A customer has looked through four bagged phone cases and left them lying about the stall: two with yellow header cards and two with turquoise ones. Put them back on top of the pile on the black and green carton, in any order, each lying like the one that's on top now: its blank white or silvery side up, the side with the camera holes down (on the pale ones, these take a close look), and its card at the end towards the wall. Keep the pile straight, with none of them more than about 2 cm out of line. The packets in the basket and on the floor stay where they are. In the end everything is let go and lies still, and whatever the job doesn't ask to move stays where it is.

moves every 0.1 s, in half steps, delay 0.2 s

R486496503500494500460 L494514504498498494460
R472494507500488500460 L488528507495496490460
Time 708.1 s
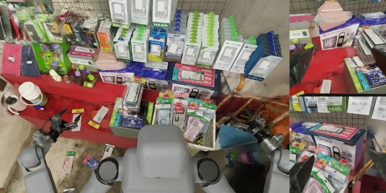C561 R624722352464527589592498538089e616713203 L401721357538526589592502460089e406728211

R443486515498476502463 L475560513491490478466
R423482520498466502482 L467580518488484471485e498474494
R415480522498462502493 L457608520482480461495e494470496
R417480522498462502500 L451630519478476457500
R437484517498472502500 L447638519478474453500
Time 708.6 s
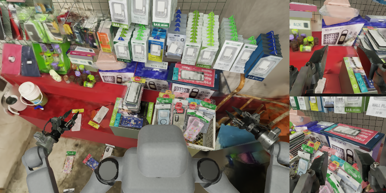C561 R612719355447527581583499555045e623712209 L396733360534525590594484469047e406727211

R459490512498482502500 L449636515480472453500
R482496505498492500500 L449636513482468455500e483502515
R494498502 L450636511482468455500e483504517
L452642504480466455500
L450638503482462455500
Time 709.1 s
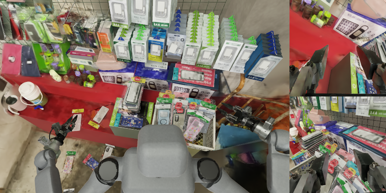C561 R600716358433527570572501569044e632710218 L383765365522529593583445497047e403728213

L452636502486460457500
L452636500488458459500
L454638498488456459500
L454638496490454458500
L454636496494452460500
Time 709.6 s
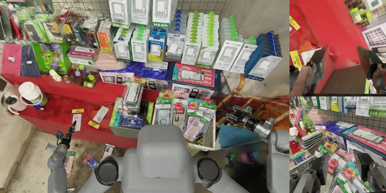C561 R600716358433527569572501569044e632710218 L370799365501537593551420531047e403739218

L454638496496448462500
L458636496498446466500
L460632498500446468500
L466616500503452472500
L470598500503458476500
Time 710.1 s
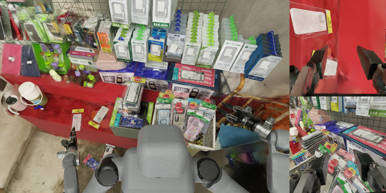C561 R600716358433527569572501569044e632710218 L357832364473544586503412547047e412759224

L478568499501470484500
L486544501501480490500
L492520500502490496500
L500510500
hold
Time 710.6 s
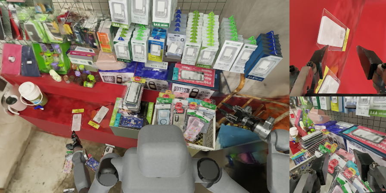C561 R600716358433527569572501569044e632710218 L351850364457548577478412542047e421774233

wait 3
L498516504504498502500
L496530508508496506500
L497564514514492509500
L491584520519490513500
L489598527519490511500
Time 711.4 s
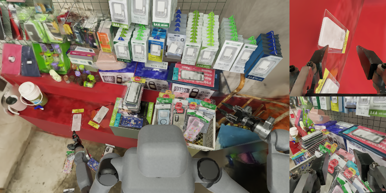C561 R600716358433527569572501569044e632710218 L350854365453542578479409537047e424778238

L480592531516488509500
L472566536510490505500
L472544537504494502500
L468518534
L472506532
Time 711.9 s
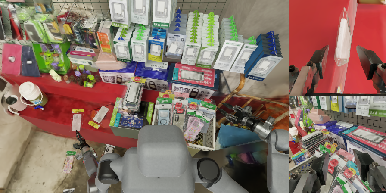C561 R600716358433527569572501569044e632710218 L346871374444526579485403521047e429790261

L479502523
L487500517
L494502506
hold
hold
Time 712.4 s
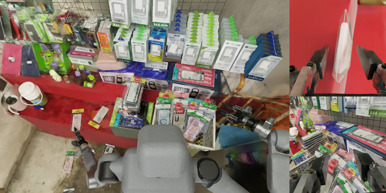C561 R600716358433527569572501569044e632710218 L341873380443525578486403521047e426790272

hold
hold
L498496502500502500460
L498494502500502500460
L498494500500500500464
L502498496500500500482
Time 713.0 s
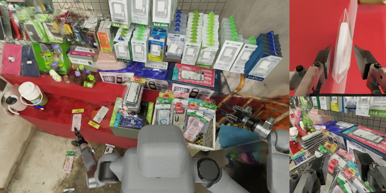C561 R600716358433527569572501569044e632710218 L341872380444525579486403521028e426790272

L502494494498500500484
L502486494498500498484
L502476496500500498484
L502472496
L504470496
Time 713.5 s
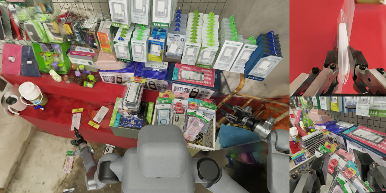C561 R600716358433527569572501569044e632710218 L340868381444525579486403520016e426790268

L504468496498500502490
L514460497494504508490
L524454499493508514490
L544432506490514531490
L559418509484520541490
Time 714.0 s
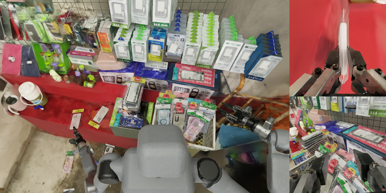C561 R600716358433527569572501569044e632710218 L342860380444524579491403523013e425788259

L575402512482526549490
L579390510481528555490
L585386510481528557490
L585380508481528559490
L585378508483528559490
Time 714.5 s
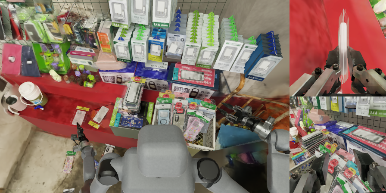C561 R600716358433527569572501569044e632710218 L357837382452516586536414536013e421780243

L585378508485528559490e457432448
L586380506485528559490e464434454
L580378502487528559490
L582376504489528559490
L584380504489528559490
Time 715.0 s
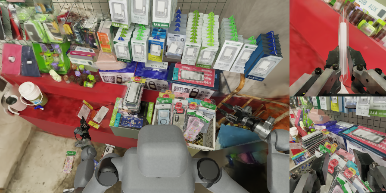C561 R600716358433527569572501569044e632710218 L377808384468508594583454532013e409763231

L588384503493528558490e467428476
L588386503495530560490e475434479
L588392503495530560490
L588392505499530560490
L592398505501530560490
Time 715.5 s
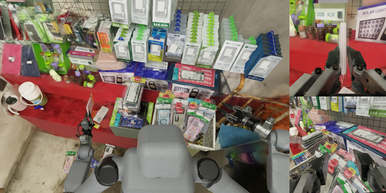C561 R600716358433527569572501569044e632710218 L398781385490504599599508510013e399744225

L594406503503532560490
L602412505505534558490
L602420507507534558490
L607428509511538558490
L609434508513538555490
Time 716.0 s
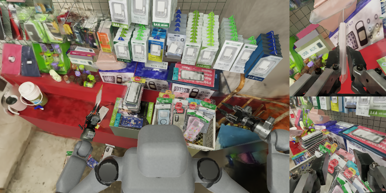C561 R600716358433527569572501569044e632710218 L422758386517505598579559484013e392730226

L611446508517540553490
L617452510519542551490
L619466512521542549490
L623470514524544547490
L611484512522540539490
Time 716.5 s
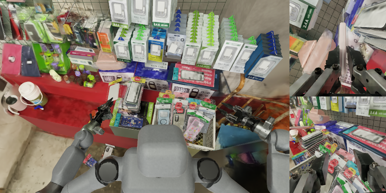C561 R600716358433527569572501569044e632710218 L451746388547508588533591474013e383724238

L595494511520534533490
L567498509513524521490
L546498506509518512490
L520498505504508506490
L506498502
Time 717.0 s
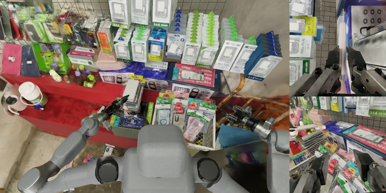C561 R600716358433527569572501569044e632710218 L475743390569512572498599485013e374717260

L500498502
hold
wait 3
L500502502
L500508502
L500524504500498500490
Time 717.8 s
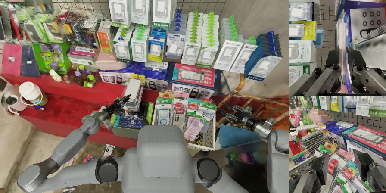C561 R600716358433527569572501569044e632710218 L476743391570513570496599486013e373715264

L498534508
L500538508498498500490
L498536508500496500490
L500530504
L500526502
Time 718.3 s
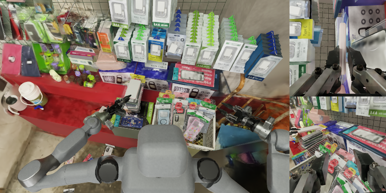C561 R600716358433527569572501569044e632710218 L476747393569512571497599487013e373714267

L500514502
L500508500
hold
hold
hold
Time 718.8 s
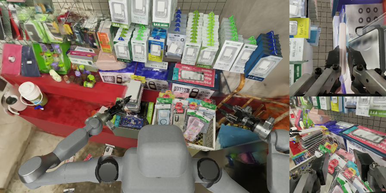C561 R600716358433527569572501569044e632710218 L477751393568512572497599487013e372712271

hold
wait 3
L500500500500500500526
L500500500500500500526
L500500500500500500522
L500500500500500500508
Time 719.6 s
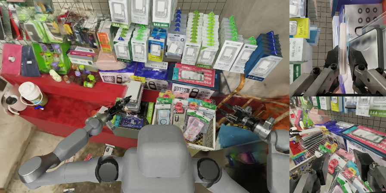C561 R600716358433527569572501569044e632710218 L477752393568512572497599487023e372712271

hold
hold
hold
hold
L500504500492500500500
L498508500486498503500
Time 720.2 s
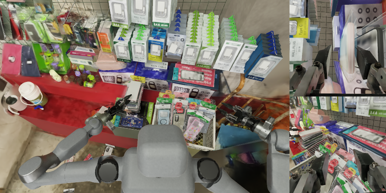C561 R600716358433527569572501569044e632710218 L477752393568512572497599487038e372712271

L500508500476500505500
L502514498466500508500
L502510498466500510500
L502510496468502510500
L499506490476502505500
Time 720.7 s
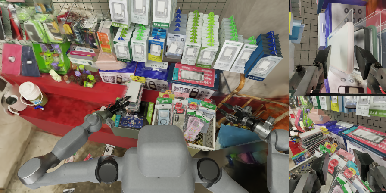C561 R600716358433527569572501569044e632710218 L476757393566531568493593465038e372713270

L493502484486500503500
L493500474494500502500
L494496468
L498480462
L500468458502502504500
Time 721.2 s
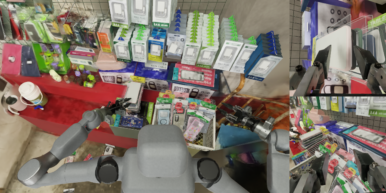C561 R600716358433527569572501569044e632710218 L475759389565544562489586451038e372713270

L523444483509508516500
L545430510513512525500
L574432546518518531500
L590446569518520533500
L598464583515520527500
